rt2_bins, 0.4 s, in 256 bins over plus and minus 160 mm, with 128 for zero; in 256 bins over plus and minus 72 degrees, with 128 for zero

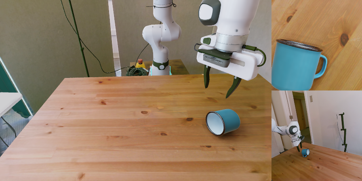R 601 120 128, 1 0 -100, -85 -52 -1, 84. Camera 1097 -179 480, -83 -1 -56, 2 100 -5

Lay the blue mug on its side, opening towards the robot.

0 143 138 128 128 129 118 0
